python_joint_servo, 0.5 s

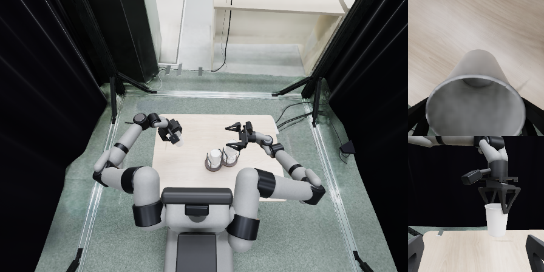R joints -20 70 -39 -102 62 -28 -73, 400 -138 316, 0 100 1, 100 0 0, 89. L joints -30 47 -30 -98 -28 -37 -78, 464 140 205, 0 -31 -95, -50 82 -27, 75. Camera -151 -11 1262, 50 -1 -86, 1 -100 2
right.servo_j([-0.346, 1.214, -0.686, -1.773, 1.078, -0.495, -1.269])
right.gripper.move(0.089)
left.servo_j([-0.524, 0.813, -0.520, -1.713, -0.487, -0.653, -1.353])
left.gripper.move(0.075)

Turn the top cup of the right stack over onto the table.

right.servo_j([-0.348, 1.222, -0.684, -1.771, 1.080, -0.490, -1.274])
right.gripper.move(0.090)
left.servo_j([-0.512, 0.601, -0.623, -1.508, -0.902, -0.597, -1.374])
left.gripper.move(0.073)
